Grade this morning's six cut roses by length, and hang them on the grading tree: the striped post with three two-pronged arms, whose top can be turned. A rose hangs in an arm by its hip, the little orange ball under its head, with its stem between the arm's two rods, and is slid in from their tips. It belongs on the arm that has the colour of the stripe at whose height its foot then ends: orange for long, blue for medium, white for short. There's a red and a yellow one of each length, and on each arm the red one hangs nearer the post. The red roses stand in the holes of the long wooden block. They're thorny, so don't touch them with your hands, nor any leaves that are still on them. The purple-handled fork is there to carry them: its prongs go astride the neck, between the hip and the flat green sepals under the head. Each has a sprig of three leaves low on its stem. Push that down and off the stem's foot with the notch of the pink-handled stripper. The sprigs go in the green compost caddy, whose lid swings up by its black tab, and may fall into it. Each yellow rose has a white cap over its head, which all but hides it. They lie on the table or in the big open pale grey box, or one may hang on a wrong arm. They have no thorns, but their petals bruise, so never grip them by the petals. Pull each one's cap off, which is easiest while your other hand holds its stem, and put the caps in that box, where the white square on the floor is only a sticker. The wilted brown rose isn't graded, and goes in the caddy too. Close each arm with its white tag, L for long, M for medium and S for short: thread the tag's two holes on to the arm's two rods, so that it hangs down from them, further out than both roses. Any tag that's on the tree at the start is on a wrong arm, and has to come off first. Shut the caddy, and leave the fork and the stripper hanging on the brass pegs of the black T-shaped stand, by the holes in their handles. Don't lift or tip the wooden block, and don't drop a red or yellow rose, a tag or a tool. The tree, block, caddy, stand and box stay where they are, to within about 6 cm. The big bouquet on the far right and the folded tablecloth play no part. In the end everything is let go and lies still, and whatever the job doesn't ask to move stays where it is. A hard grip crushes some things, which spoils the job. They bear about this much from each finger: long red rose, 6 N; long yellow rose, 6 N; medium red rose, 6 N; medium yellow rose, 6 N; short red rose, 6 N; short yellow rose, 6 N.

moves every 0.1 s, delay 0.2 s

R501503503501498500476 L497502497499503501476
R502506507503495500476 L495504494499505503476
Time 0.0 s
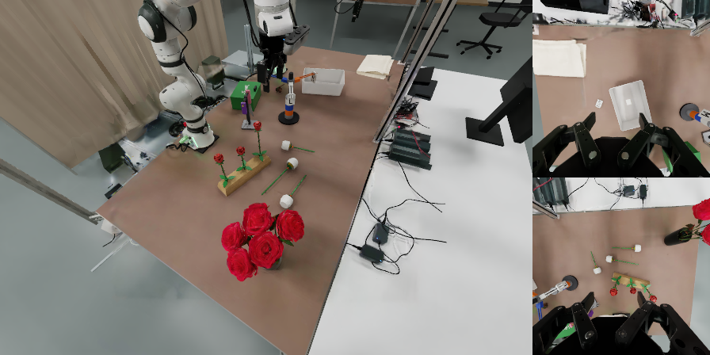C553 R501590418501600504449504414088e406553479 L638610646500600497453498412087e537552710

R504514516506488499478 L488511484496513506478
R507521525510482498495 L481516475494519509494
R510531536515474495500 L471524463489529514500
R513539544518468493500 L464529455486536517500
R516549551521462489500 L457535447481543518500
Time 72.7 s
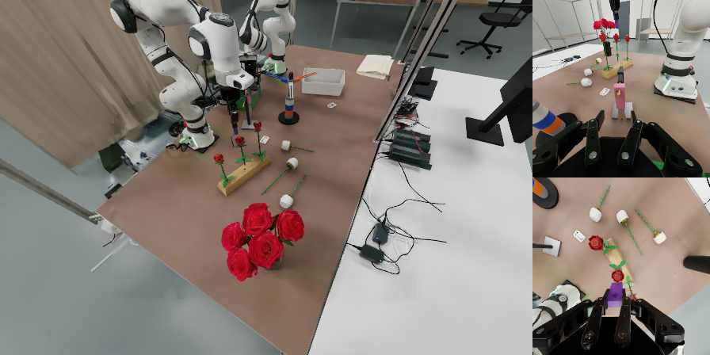C553 R458631421493600496528498404030e372551501 L463672560493554416401503510056e516560680

L495523471
L494518475
L494512480
L495508483
L497504489
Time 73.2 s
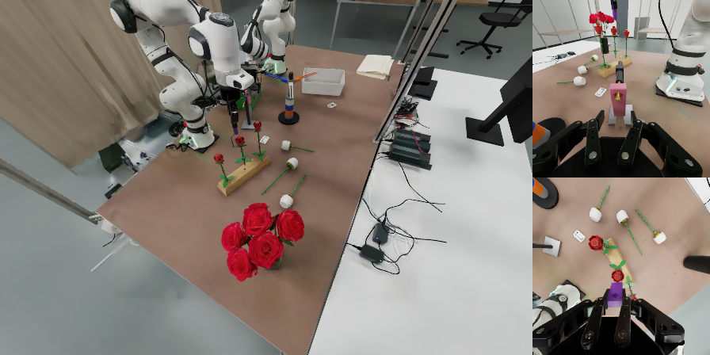C553 R458631421493600496528498404030e372551501 L462681549490555417401500511056e519567668

L498501494
L498500497
L499499499499501497500
L499499499499501497500
L499499500499501497500
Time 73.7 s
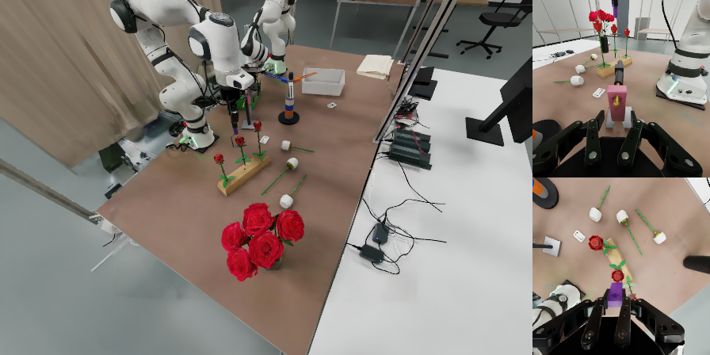C553 R458631421493600496528498404030e372551501 L462682546490555417401498511056e519570665

L499499500499501497500
L499499500499501497500
L499499500499501497500
L499499500499501497500
hold
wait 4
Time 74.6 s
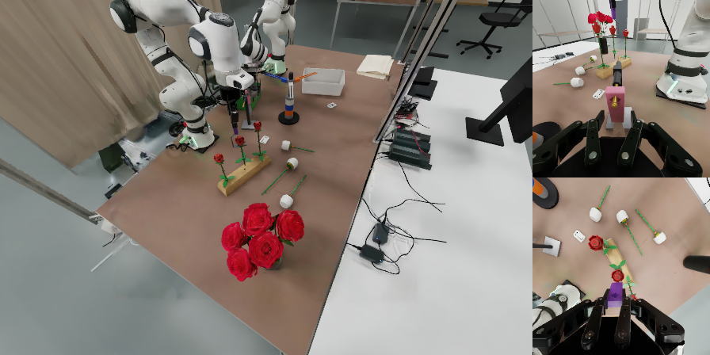C553 R458631421493600496528498404030e372551501 L461682546490554416401500512056e519570665

L502500500
hold
hold
hold
hold
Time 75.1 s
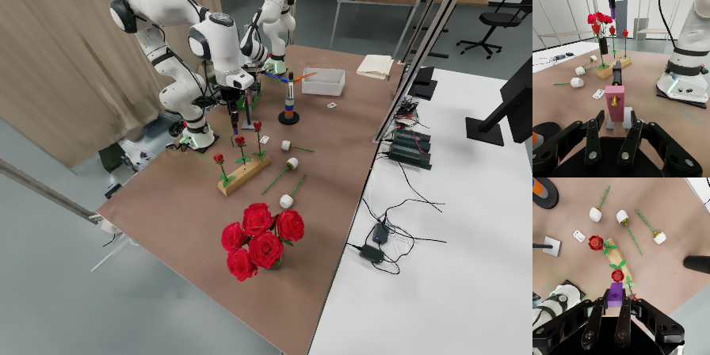C553 R458631421493600496528498404030e372551501 L461682545490554416401501512056e519570665

L500499501500499500460
L500499501500499500460
L500499501500499500460
L501500501501499500461
L501500501501499501471
L501500501501499501471
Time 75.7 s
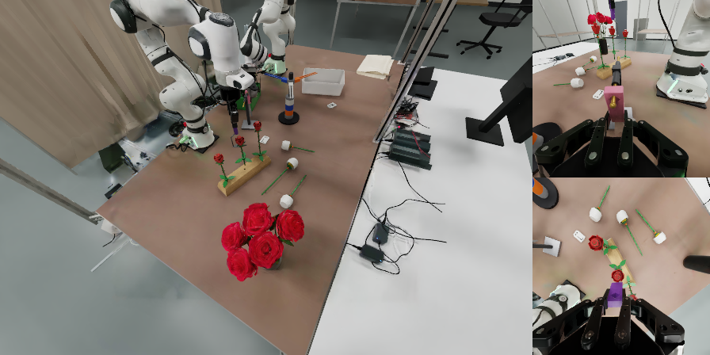C553 R458631421493600496528498404030e372551501 L461682545490554416401501512028e519570665

L501500501501499501471
hold
hold
hold
hold
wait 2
